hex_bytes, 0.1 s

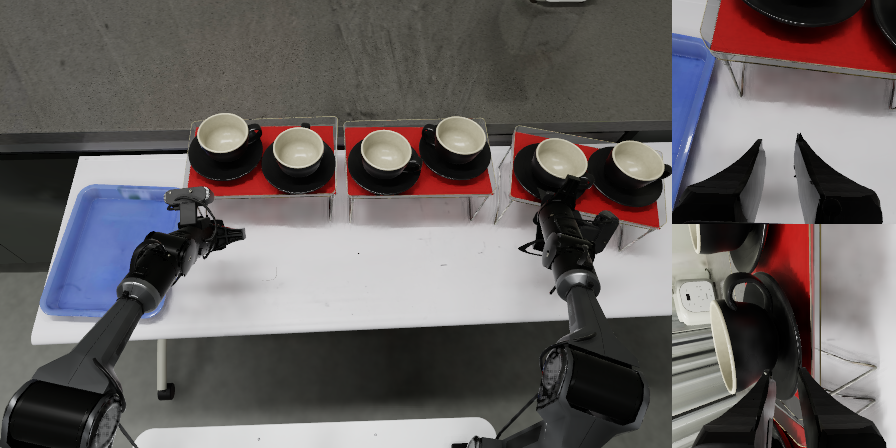R 456 755 481, 28 51 81, -16 86 -49, 18. L -213 785 413, 7 80 60, 99 -13 6, 22. Camera 936, 3 88 48, 100 -3 0

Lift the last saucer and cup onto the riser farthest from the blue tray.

800843788800800800D25800800800800800800C7B
